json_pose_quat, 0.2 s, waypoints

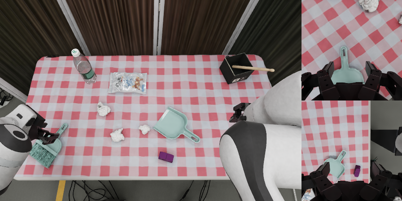R 329 -249 312, 1 2 -100, -100 0 -1, 85. L 364 408 117, 27 -16 -95, -55 -83 -2, 63. Camera 186 -15 890, 39 3 -92, 5 -100 -1
{"right": {"position": [0.329, -0.249, 0.312], "rotation": [0.010, -0.707, 0.707, 0.003], "gripper": 0.085}, "left": {"position": [0.364, 0.408, 0.117], "rotation": [0.037, 0.945, -0.285, 0.155], "gripper": 0.063}}

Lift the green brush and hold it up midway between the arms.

{"left": {"position": [0.368, 0.416, 0.105], "rotation": [0.040, 0.951, -0.259, 0.164]}}
